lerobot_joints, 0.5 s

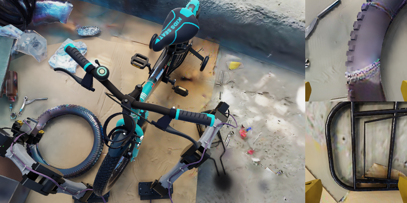R joints -40 137 123 -69 4 38, 369 -508 60, 4 -13 -99, -98 -21 -1, 78. L joints 53 119 91 -43 33 79, 349 496 92, 61 -11 -79, -45 -86 -22, 93. Camera 156 -3 1309, 27 -13 -95, -3 -99 13
{"right_j1.pos": -39.8, "right_j2.pos": 137.5, "right_j3.pos": 123.1, "right_j4.pos": -68.9, "right_j5.pos": 4.4, "right_j6.pos": 37.7, "right_grip.pos": 84, "left_j1.pos": 53.4, "left_j2.pos": 119.1, "left_j3.pos": 91.4, "left_j4.pos": -43.3, "left_j5.pos": 33.5, "left_j6.pos": 79.3, "left_grip.pos": 100}

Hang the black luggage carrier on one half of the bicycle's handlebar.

{"right_j1.pos": -39.8, "right_j2.pos": 137.8, "right_j3.pos": 123.3, "right_j4.pos": -70.1, "right_j5.pos": 5.1, "right_j6.pos": 37.9, "right_grip.pos": 83, "left_j1.pos": 53.3, "left_j2.pos": 119.6, "left_j3.pos": 92.4, "left_j4.pos": -44.3, "left_j5.pos": 34.2, "left_j6.pos": 79.5, "left_grip.pos": 100}
